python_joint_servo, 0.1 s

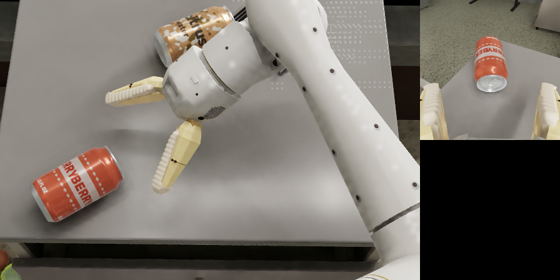R joints 3 35 31 51 39 94 -85, 549 62 70, -42 77 -48, 88 47 -1, 134. Camera 163 -42 913, 42 0 -91, 0 -100 0
arm.servo_j([0.044, 0.619, 0.543, 0.884, 0.684, 1.646, -1.475])
arm.gripper.move(0.134)

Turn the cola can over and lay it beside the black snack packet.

arm.servo_j([0.046, 0.640, 0.554, 0.876, 0.701, 1.658, -1.489])
